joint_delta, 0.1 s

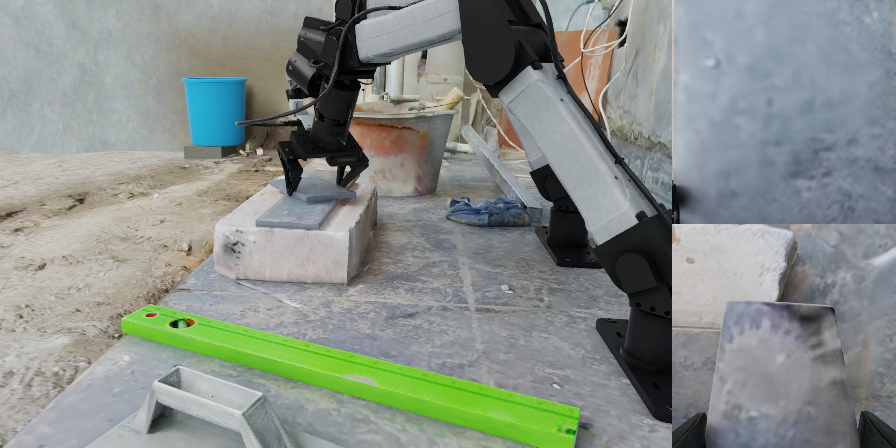R joints -22 121 119 -76 -6 -22, 429 -357 157, 24 2 -97, 2 -100 -1, 64. L joints -40 132 120 -51 6 14, 419 -163 103, 28 -37 -89, -81 -58 -1, 90. Camera 247 797 305, 14 -95 -27, -99 -14 0

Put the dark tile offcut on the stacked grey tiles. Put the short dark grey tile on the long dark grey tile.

R517465491491497482460 L499480475507510504459
